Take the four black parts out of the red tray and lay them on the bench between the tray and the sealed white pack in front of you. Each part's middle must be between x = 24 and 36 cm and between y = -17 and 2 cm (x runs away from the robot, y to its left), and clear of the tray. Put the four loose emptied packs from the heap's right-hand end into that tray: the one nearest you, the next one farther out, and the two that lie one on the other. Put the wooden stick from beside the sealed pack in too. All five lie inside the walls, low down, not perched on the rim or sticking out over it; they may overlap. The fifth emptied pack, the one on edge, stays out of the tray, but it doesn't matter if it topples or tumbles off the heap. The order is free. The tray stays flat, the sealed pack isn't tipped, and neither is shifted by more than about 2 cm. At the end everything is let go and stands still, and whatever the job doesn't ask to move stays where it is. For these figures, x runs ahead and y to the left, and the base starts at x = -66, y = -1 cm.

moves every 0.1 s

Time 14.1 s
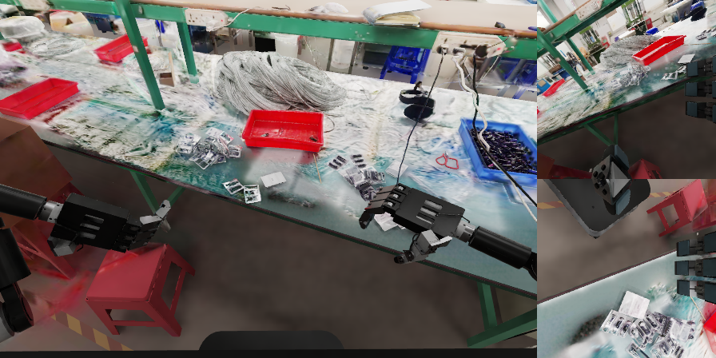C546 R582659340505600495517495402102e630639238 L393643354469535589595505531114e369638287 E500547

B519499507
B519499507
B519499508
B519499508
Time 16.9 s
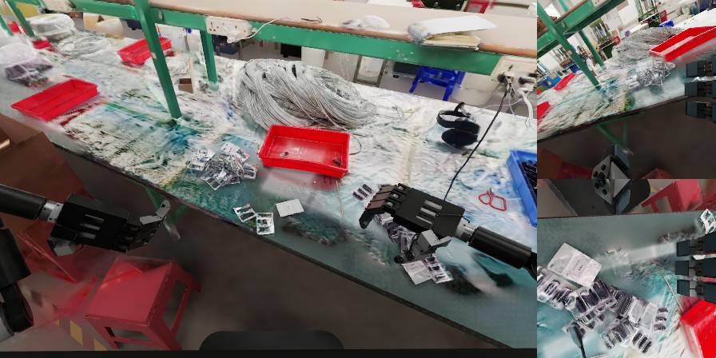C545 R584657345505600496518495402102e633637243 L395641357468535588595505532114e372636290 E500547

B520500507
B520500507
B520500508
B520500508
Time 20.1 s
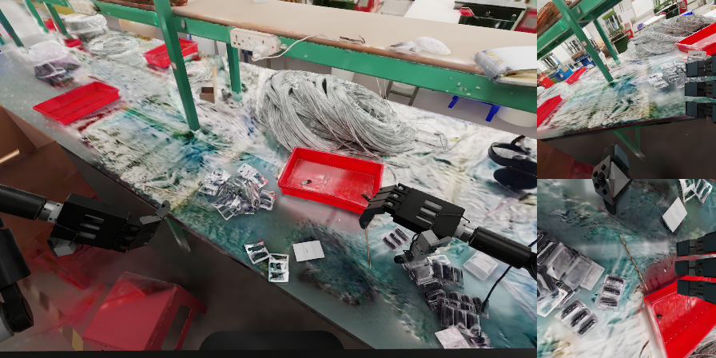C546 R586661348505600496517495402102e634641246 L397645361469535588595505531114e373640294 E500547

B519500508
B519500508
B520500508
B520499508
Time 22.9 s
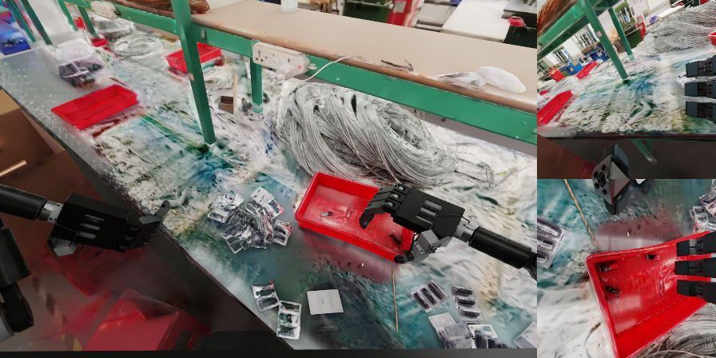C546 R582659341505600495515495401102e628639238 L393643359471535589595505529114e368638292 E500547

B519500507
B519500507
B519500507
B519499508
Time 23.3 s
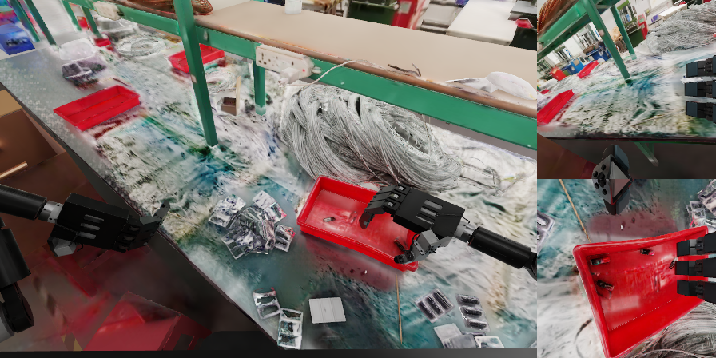C546 R584659341505600495517495402102e632639239 L396643355469535589595505531114e371638288 E500547

B520499508
B520499508
B520500508
B520500507
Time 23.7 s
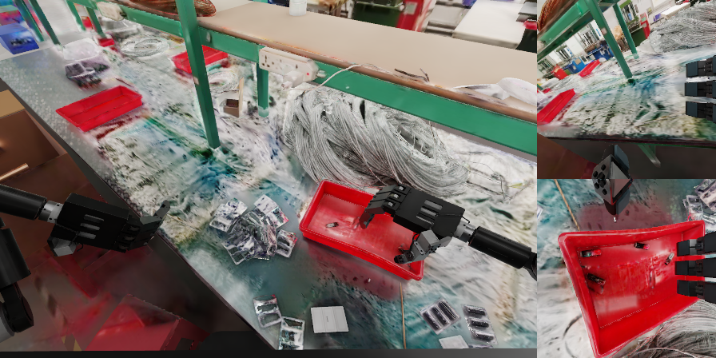C547 R582660340505600496517495402102e630641237 L393644353469535588595505531114e369639286 E500547

B514500505
B509500504
hold
hold
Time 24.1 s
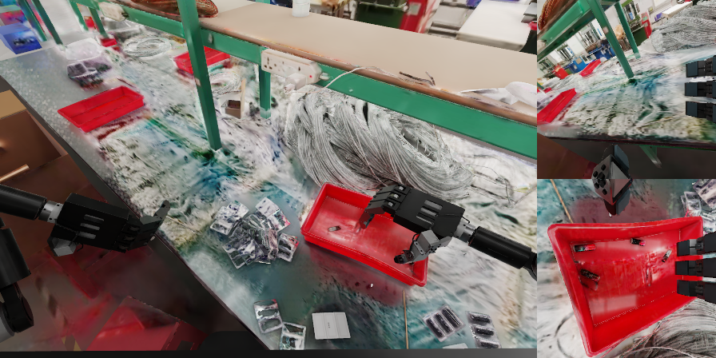C546 R581657344505600495516495402102e628637242 L393641359470535589595505531114e368636293 E500547

hold
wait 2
R493501507500501500493
R486501514500501499493
R478500524500502498489
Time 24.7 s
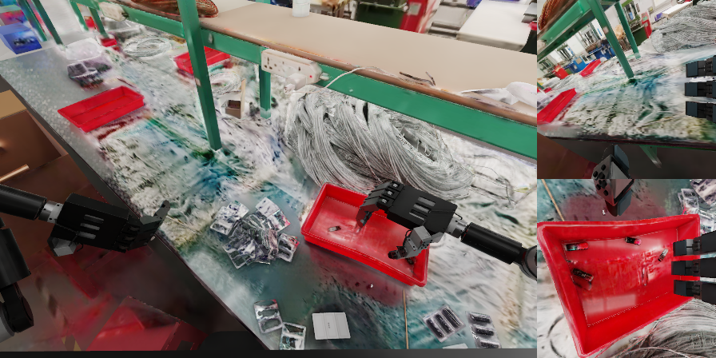C546 R577657348507600495515494401087e625639246 L393641359470535589595505531114e368636293 E500547

R471500531500504498487
R464501538500505498485
R461499544501505498483
R463502541501504497489
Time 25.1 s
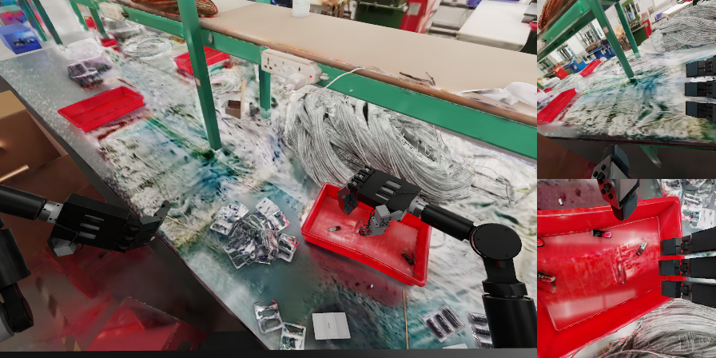C546 R562657364509599495508494401057e611643260 L393641359470535589595505531114e368636293 E500547

R464504537500504498485
R474515528500503499496
R483527518500502499494
R491534509
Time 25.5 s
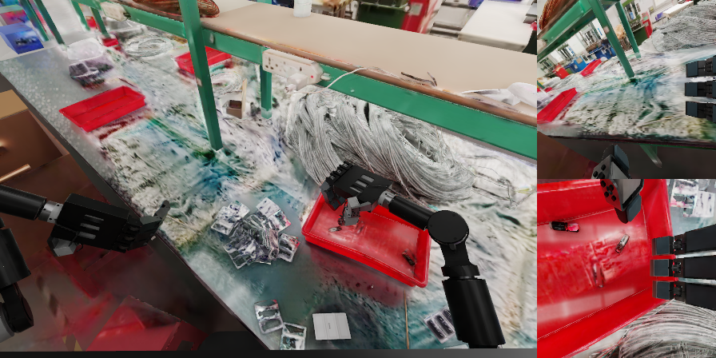C546 R552665375511599494504494400045e600643267 L393641359470535589595505531114e368636293 E500547

R496539502
R498530500
R499522499
R500511500
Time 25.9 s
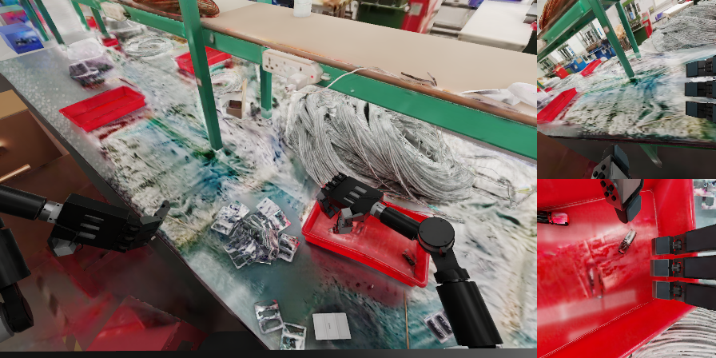C546 R551677375511599494504494400045e601643265 L393641359470535589595505531114e368636293 E500547

R500503499
hold
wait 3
R502507501
R503513501500499500500
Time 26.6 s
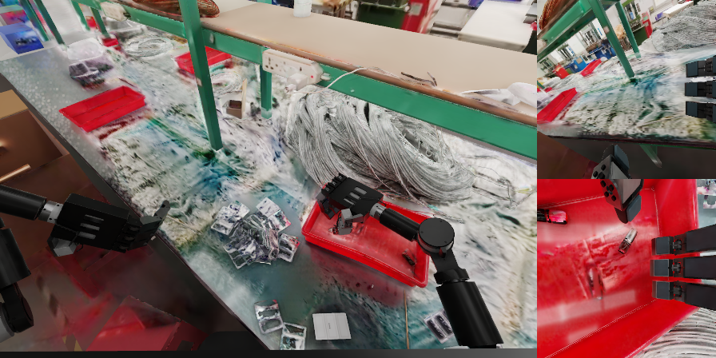C546 R552678375511599494505494400045e602643265 L393641359470535589595505531114e368636293 E500547

R502518500
R501521500
R501517499
R500513499
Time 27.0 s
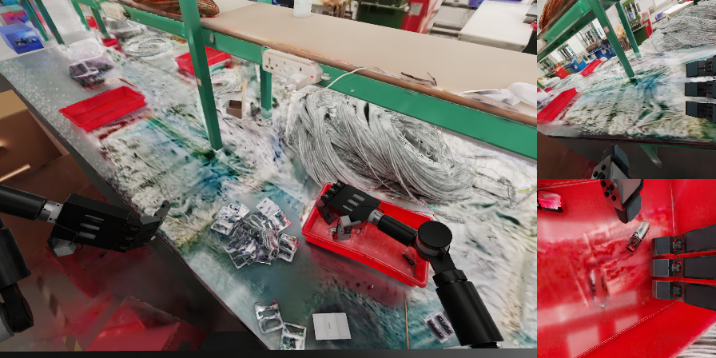C546 R552686375510599495505494400044e604643266 L393641359470535589595505531114e368636293 E500547

R500507500
R500502500
hold
hold
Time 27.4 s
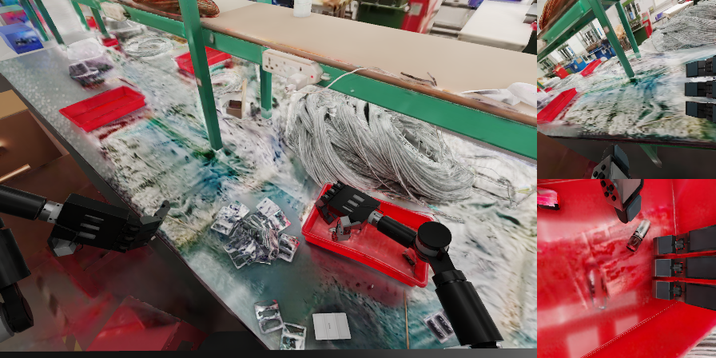C546 R552687376510599495505494400044e604643266 L393641359470535589595505531114e368636293 E500547

R501507500497500501481
R500512500493500501481
R500510499493500501493
R501505501496500500490
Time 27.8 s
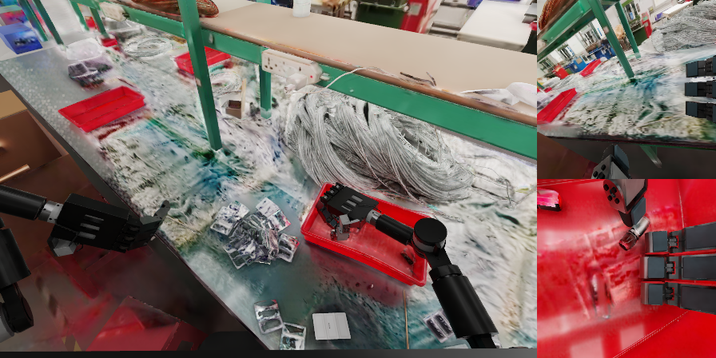C546 R551690375507599486505486401015e603643269 L393641359470535589595505531114e368636293 E500547

R502504501498500500495
R502502501500500499493
R501502500
R501502500
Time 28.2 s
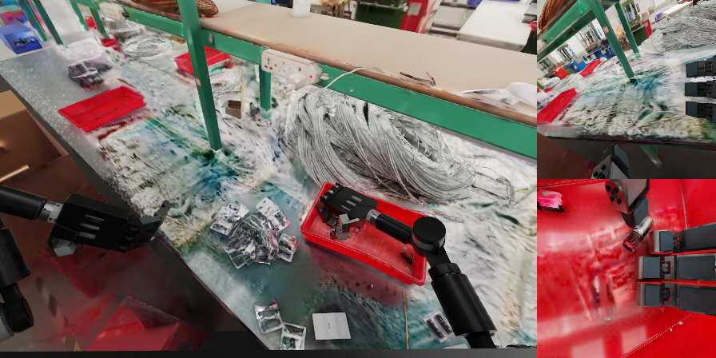C546 R552690375507599485505484401006e603643270 L393641359470535589595505531114e368636293 E500547

R501502500
R501502500
R501494500
R501486500
R501477500
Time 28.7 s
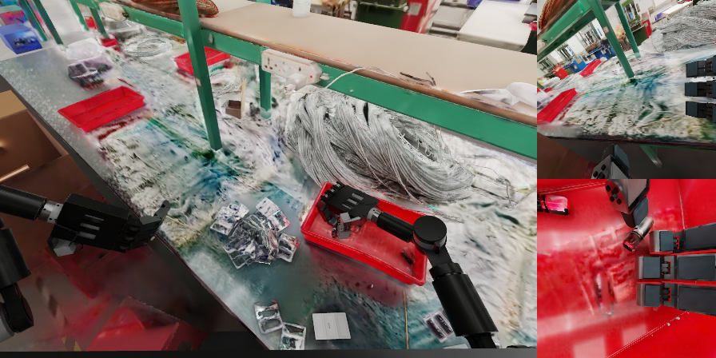C546 R552687375509598484505484401006e603643269 L393641359470535589595505531114e368636293 E500547

R501468501
R501467501
R501469500
R501477500
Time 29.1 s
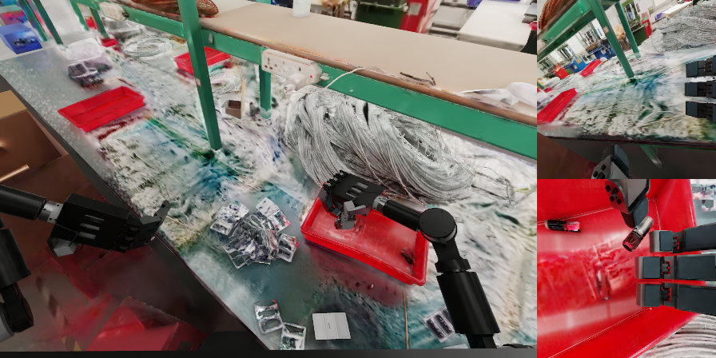C546 R552673375509598485505484401006e601643270 L393641359470535589595505531114e368636293 E500547

R500484501
R500493501
hold
hold
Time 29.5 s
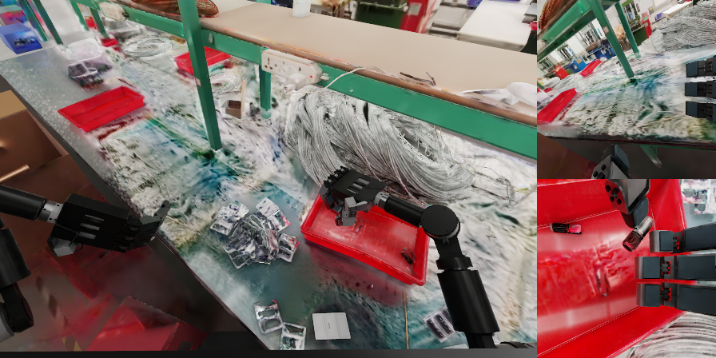C546 R552670375509598485505484401006e601643271 L393641359470535589595505531114e368636293 E500547

hold
R502495494500498500500
R504491488500496500500
R508493474500491500500
R512497462500486500500
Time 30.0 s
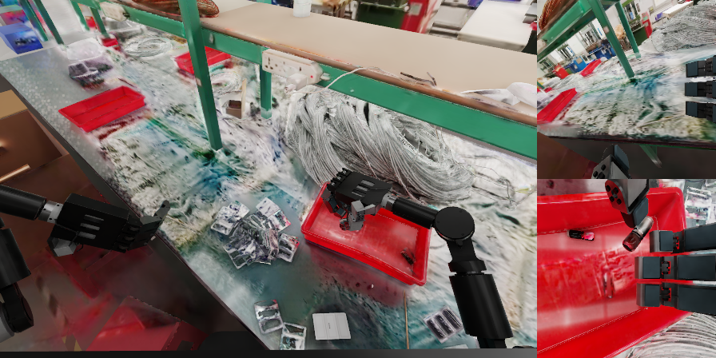C546 R555667367510598486515484402006e608643268 L393641359470535589595505531114e368636293 E500547

R516500450500482500500
R519501443500479500500
R519502440499478500500
R519501440499478500500
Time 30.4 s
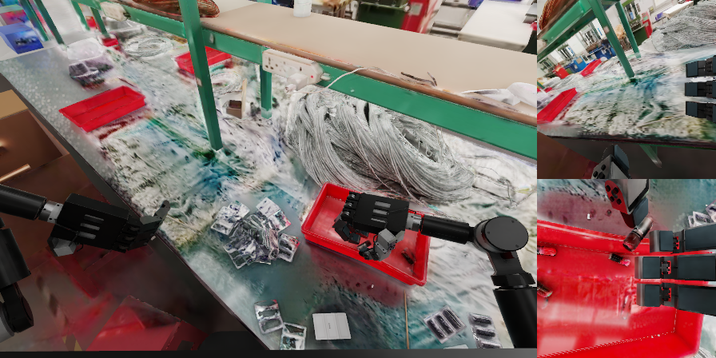C546 R562667343514598490544484412006e626640261 L393641359470535589595505531114e368636293 E500547

R519501440499478500500
R519501440499478500500
R516504446499481500500
R514509454499483500500
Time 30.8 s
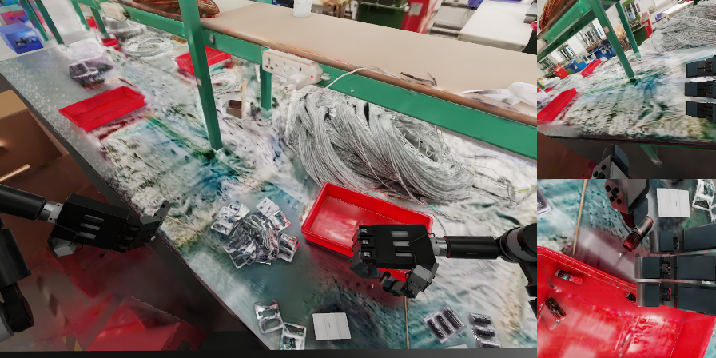C546 R570668319517598494569484429006e637636255 L393641359470535589595505531114e368636293 E500547

R509521468500488501500
R506531480500493500500
R503538490
R500543496
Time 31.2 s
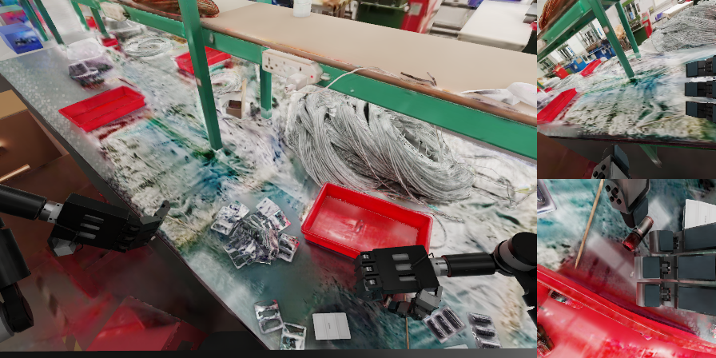C546 R572682312518598497575485436006e638635252 L393641359470535589595505531114e368636293 E500547

R500534499
R500523499
R499510499499500501520
R499500500499500501520
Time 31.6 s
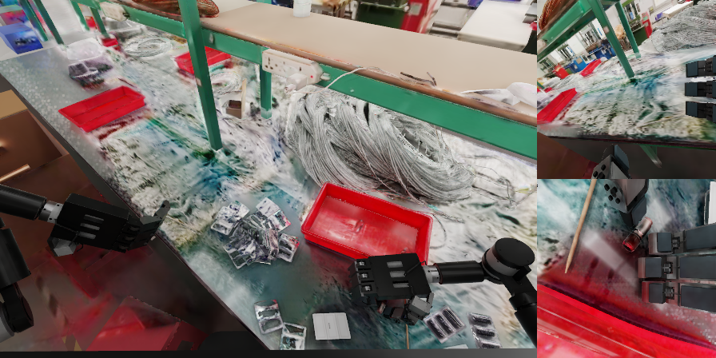C546 R572690312517599496575485436021e636637252 L393641359470535589595505531114e368636293 E500547

R500500500500500500506
hold
hold
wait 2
R500491500
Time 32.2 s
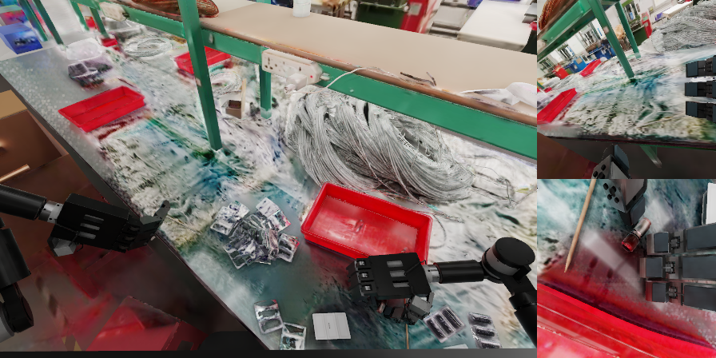C546 R572689312517598496575484436025e636636253 L393641359470535589595505531114e368636293 E500547

R500481500
R500468500
R500458501
R499459503501502500500
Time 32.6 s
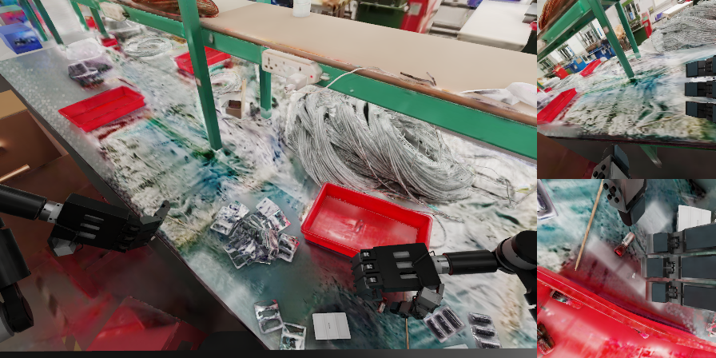C546 R572675312517598495575484436025e639635252 L393641359470535589595505531114e368636293 E500547

R499464505501503499500
R496472512501508499512
R493478519501513498512
R489487527501519498517
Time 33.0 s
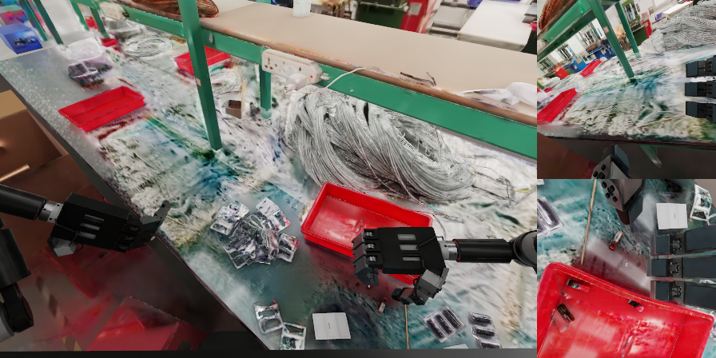C546 R569663318518598493564483425043e639635251 L393641359470535589595505531114e368636293 E500547

R486495532502523497514
R485499534501524497519
R486501536501525497516
R485500535501525497520
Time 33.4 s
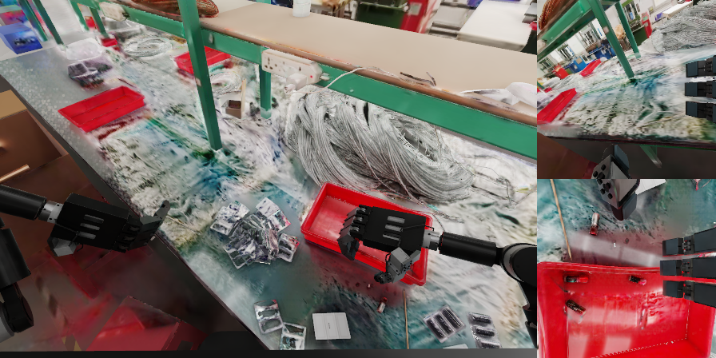C546 R564662332519597486531480407074e625639247 L393641359470535589595505531114e368636293 E500547

R485501536501525497515
R485501535501525496519
R486500535501525496514
R487500530501521497514
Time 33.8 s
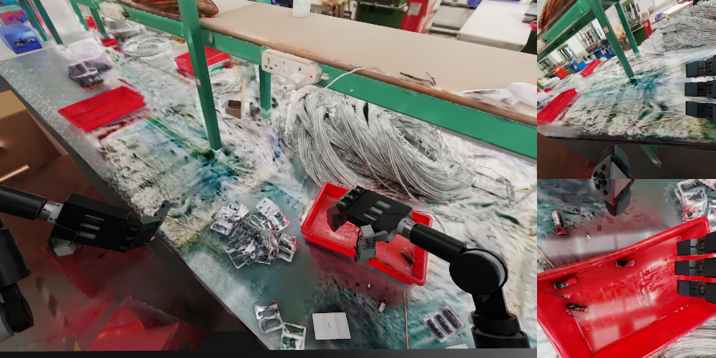C546 R558662347518597481495482402103e598642245 L393641359470535589595505531114e368636293 E500547

R487499525501518498510
R491500518501514499508
R492500512500510500505
R496500506500505500500e475492500
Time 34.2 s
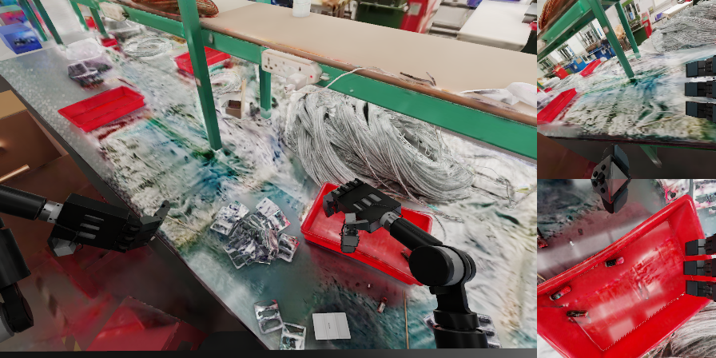C546 R554662354516596479477483404114e579638244 L393641359470535589595505531114e368636293 E500547

R499499502e489496500
hold
hold
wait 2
R506501491
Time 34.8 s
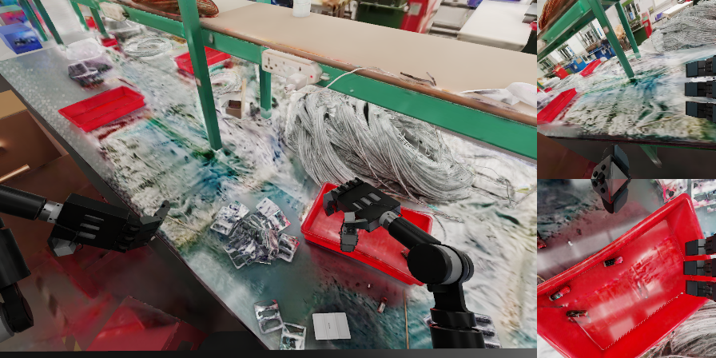C546 R554662354515596479476483404114e577637243 L393641359470535589595505531114e368636293 E500547

R512501483
R520501472
R526501464
R528501461e526491459
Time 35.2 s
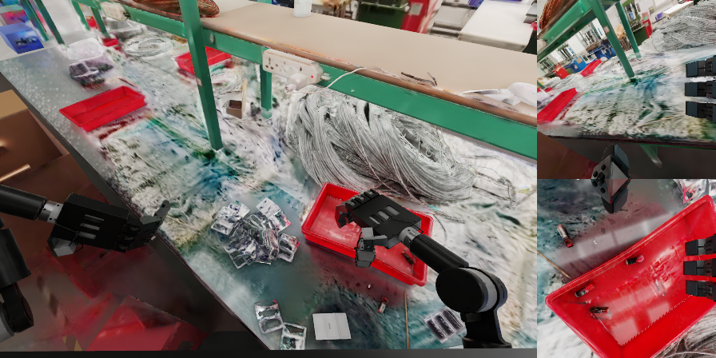C546 R563662341515596479476483404114e586635231 L393641359470535589595505531114e368636293 E500547

R529504459e528486455
R522513468
R517523475
R509533487
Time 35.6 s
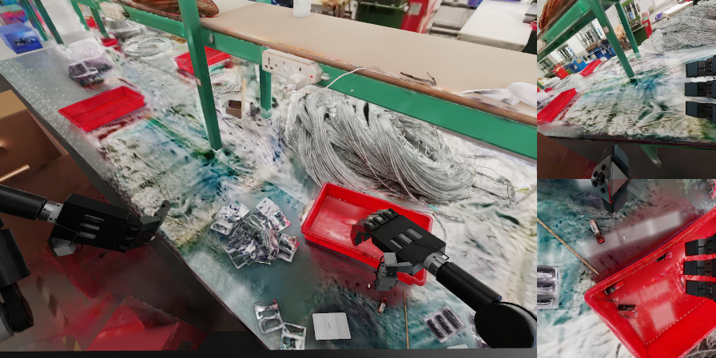C546 R572668330515597479476483404114e598630216 L393641360470535589595505531114e368636293 E500547

R503542494
R501533499
R501523500
R496512510
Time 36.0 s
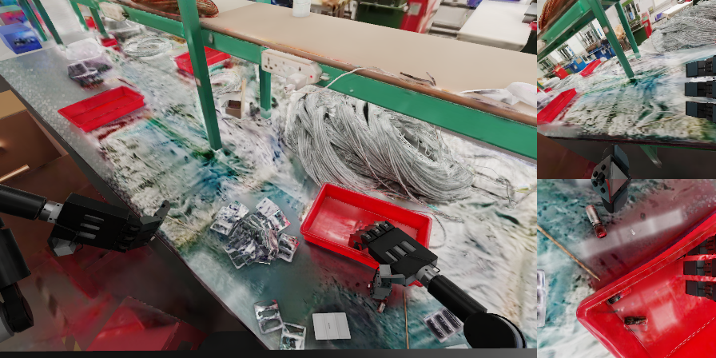C546 R572680330515597479476483405114e604630215 L393641359470535589595505531114e368636293 E500547

R493502520
R492500527
R491500531
R489499533
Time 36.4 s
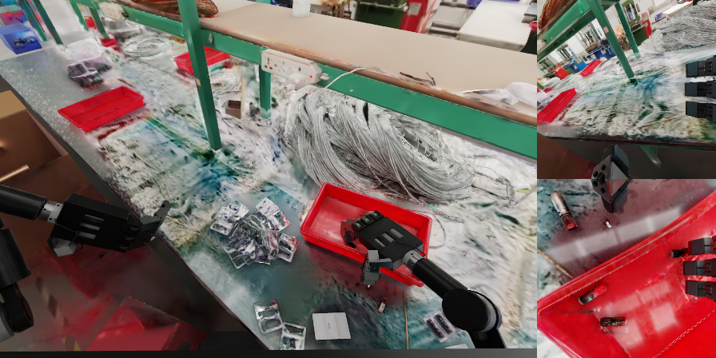C546 R568681341515597479476483404114e597635226 L393641359470535589595505531114e368636293 E500547

R489499533
R491500527
R493499523
R496489512
